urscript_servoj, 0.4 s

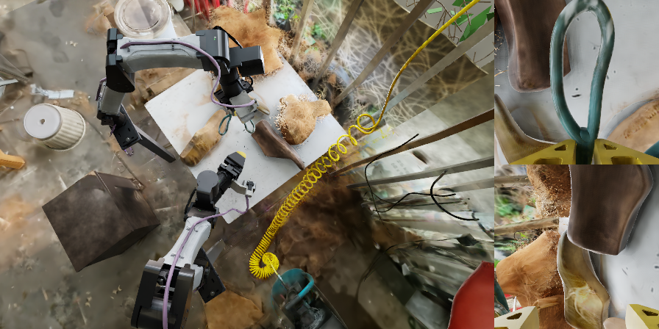R joints 46 85 25 36 22 100, 307 -79 118, 86 35 -38, -35 -14 -93, 47. L joints -28 125 124 -78 19 60, 383 45 173, 0 -38 -93, -100 0 0, 9. Camera 236 -235 912, 10 16 -98, 85 -53 0
servoj([0.8094, 1.4922, 0.4382, 0.6328, 0.3850, 1.7451]) # right
rq_move(129) # right
servoj([-0.4934, 2.1889, 2.1698, -1.3587, 0.3361, 1.0439]) # left
rq_move(230) # left

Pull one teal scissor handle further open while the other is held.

servoj([0.8258, 1.5754, 0.3440, 1.1030, 0.1400, 1.5921]) # right
rq_move(155) # right
rq_move(255) # left
